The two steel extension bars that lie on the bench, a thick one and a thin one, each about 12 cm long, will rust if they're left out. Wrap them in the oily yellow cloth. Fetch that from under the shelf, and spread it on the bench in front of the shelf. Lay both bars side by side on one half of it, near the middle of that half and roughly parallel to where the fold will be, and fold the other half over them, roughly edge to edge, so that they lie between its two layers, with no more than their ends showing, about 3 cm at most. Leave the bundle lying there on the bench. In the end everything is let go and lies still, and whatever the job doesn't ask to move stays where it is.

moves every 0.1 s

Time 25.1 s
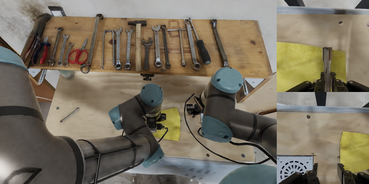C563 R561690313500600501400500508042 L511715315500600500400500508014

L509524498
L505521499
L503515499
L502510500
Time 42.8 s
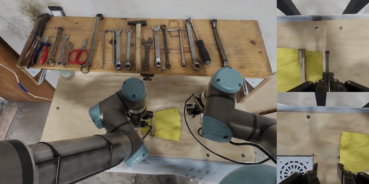C563 R561690313500600501400500508042 L498705316500600500401500513007

L535537496500492500492
L521544498500495500492
L511542499
L506538499
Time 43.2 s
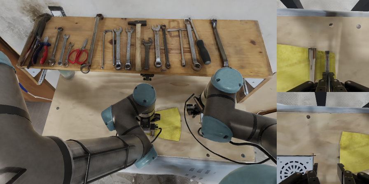C563 R561690313500600501400500508042 L504714315500600500400500507007

L503533499
L502528500
L501520500
L501513500
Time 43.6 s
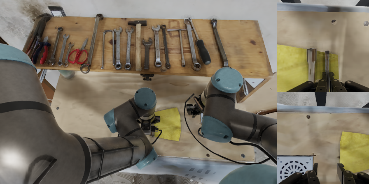C563 R561690313500600501400500508042 L505721315500600500400500507007

L500508500
L500504500
L500502500
hold
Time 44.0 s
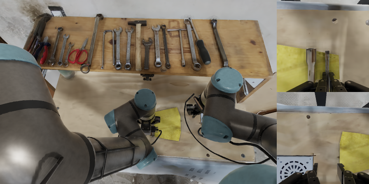C563 R561690313500600501400500508042 L505723315500600500400500507007

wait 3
L503498499
L505496499
L505496499
L504496499
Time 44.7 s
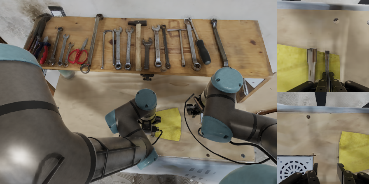C563 R561690313500600501400500508042 L505723315500600500400500507007

L502497499500501500514
L501497500500501500507
L501497500500500500507
L500497500500500500507
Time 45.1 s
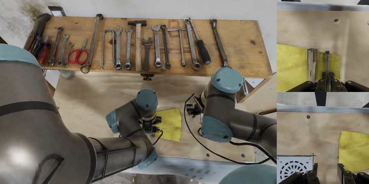C563 R561690313500600501400500508042 L506722315499600500400499507014

L500498500500500500505
hold
hold
hold
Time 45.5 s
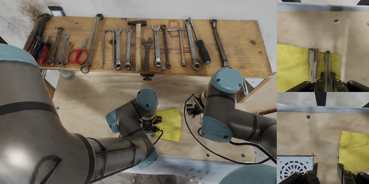C563 R561690313500600501400500508042 L506722315499600500400499507014

hold
hold
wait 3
L500487500
L500474500
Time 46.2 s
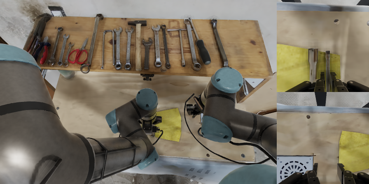C563 R561690313500600501400500508042 L506721315499600500400499507014

L499452500
L498433500
L486429500500500500540
L475430500500500500540
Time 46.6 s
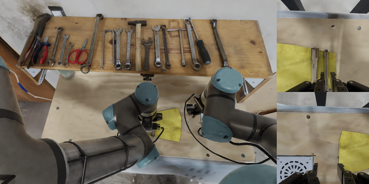C563 R561690313500600501400500508042 L505708315499600500400499507014

L454443499500500500540
L436456498500500500540
L420468498500500500540
L409476497500501500540
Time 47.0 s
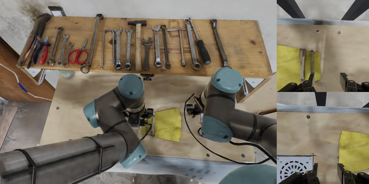C563 R561690313500600501400500508042 L491696314499600500400499507054

L403481497500501500533
L400484497500501500533
L398485496500501499529
L397486496500501499518
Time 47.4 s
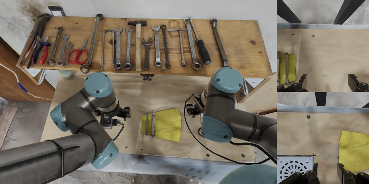C563 R561690313500600501400500508042 L468692314499600500400499508085

R494509500 L397486496500500500505
R489518500 L397486496
R482529500 L397486496
R476538499 L396487495500501500500
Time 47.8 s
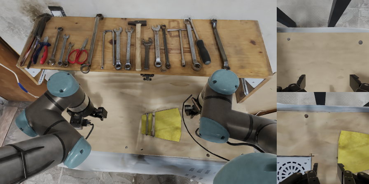C563 R559693313500600501400500508042 L443689314500600499400500508087

R473543499 L396487495
R471545499 L396487495
R471546499 L397487495
R471546499 L397486495
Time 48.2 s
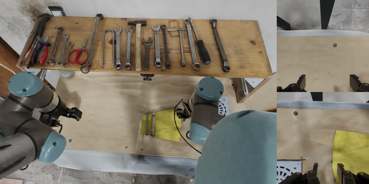C563 R552703313500600501400500508042 L418686313500600500400500509087

R474541499 L405487495
R477536499 L412488496
R484526498 L427490496
R490517499 L441492497
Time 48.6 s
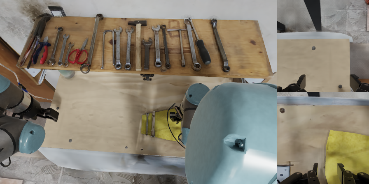C563 R547712313500600501400500508042 L397683312500600499400500509087

R494509499 L460494498
R497505500 L475496499
R498502500 L486497500
L493498501
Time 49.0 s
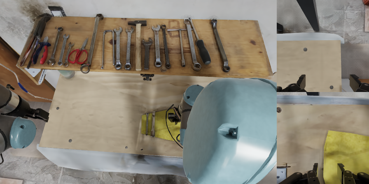C563 R546714313500600501400500508042 L389682312500600499400500509087

L497499501
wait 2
L502500500
L502500500
L502500500
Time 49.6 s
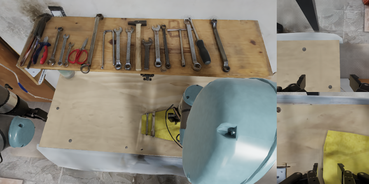C563 R545714313500600501400500508042 L388682312500600500400500509087

L502500500
hold
hold
hold
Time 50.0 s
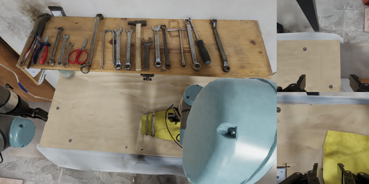C563 R545714313500600501400500508042 L389682312500600500400500509087

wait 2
R502509498499500500500
R503518496498500501500
R504522495
R503524496
R502523497
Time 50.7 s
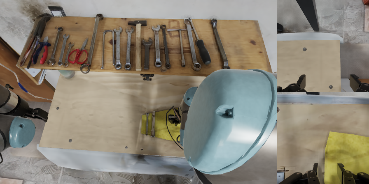C563 R546718312500600500400500508042 L389682312500600500400500509087

R501522498
R501516499
R500511500
R500507500
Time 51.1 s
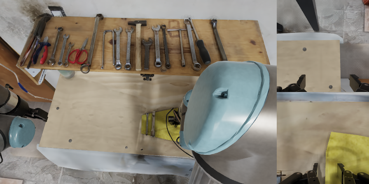C563 R546722312499600499400500508042 L389682312500600500400500509087

R500504500
R500502500500501500460
R500501500500501500460
R500501500500501500460
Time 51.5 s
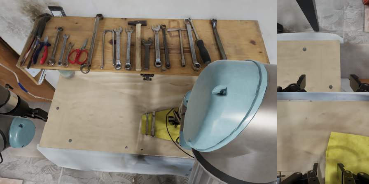C563 R546723312499600499400500508038 L389682312500600500400500509087

hold
R500500500500500500466
R500500500500500500482
R500500500500500500492
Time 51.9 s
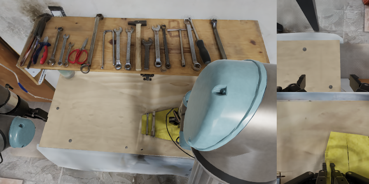C563 R546723312499600499400500509009 L389682312500600500400500509087

R500500500500500500492
R500500500500500500492
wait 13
R497488500
R493475501
R486462501
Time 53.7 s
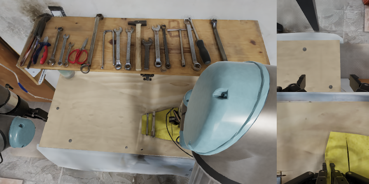C563 R546721312499600499400500509009 L389682312500600500400500509087

R478453502
R469452502
R462452503500499499492
R455458504500499494492
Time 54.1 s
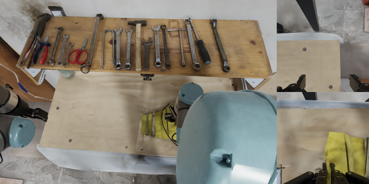C563 R540710312500600499400500509009 L389682312500600500400500509087

R450464504499499489492
R446473505499500481492
R443480505498500475492
R441490505498500470492
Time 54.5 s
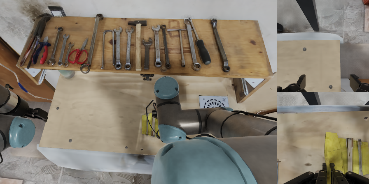C563 R527703314513599497401513508009 L389682312500600500400500509087

R440499504498500468492
R441509504498499466492
R443517504498499466492
R450523503499499468492
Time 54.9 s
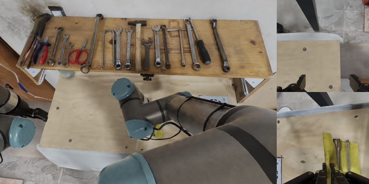C563 R514704315539592495408539507009 L389682312500600500400500509087

R457526503499499471492
R465526502499499475492
R472526501499499478492
R481520500499499484492
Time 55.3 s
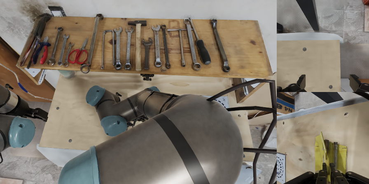C563 R505710316558581494419559506009 L389682312500600500400500509087

R488514499499499490492
R493507500500499494492
R496504500
R498502500
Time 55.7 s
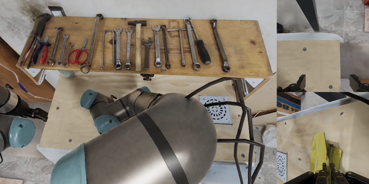C563 R503713316564577494423564506009 L389682312500600500400500509087

hold
hold
hold
R500500500500500500523
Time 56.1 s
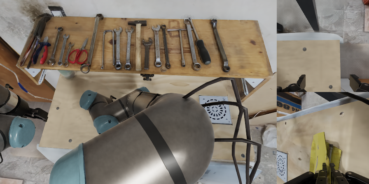C563 R502713316564577494424564505009 L389682312500600500400500509087

R500500500500500500523
R500500500500501500523
R500500500500501500523
R500500500500500500520
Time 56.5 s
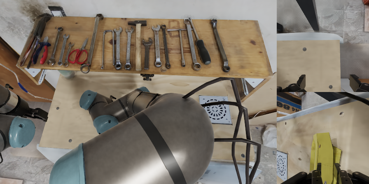C563 R502713316564576494424564506030 L389682312500600500400500509087

hold
hold
hold
hold
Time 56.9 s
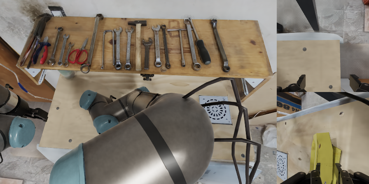C563 R502713316564576494424564506033 L389682312500600500400500509087

hold
hold
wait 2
R492490500
R484480501
